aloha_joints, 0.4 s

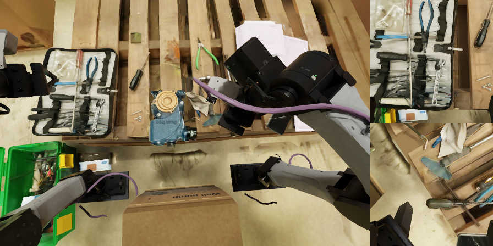R joints 39 79 87 -86 0 -23, 196 -151 263, 16 13 -98, 87 -48 8, 88. L joints 12 74 92 -78 7 11, 279 352 325, 51 -1 -86, -1 -100 0, 89. Camera 50 2 722, 24 -4 -97, -6 -100 3
[0.216, 1.288, 1.598, -1.356, 0.121, 0.198, 0.99, 0.678, 1.378, 1.514, -1.506, -0.004, -0.399, 0.98]

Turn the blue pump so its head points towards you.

done
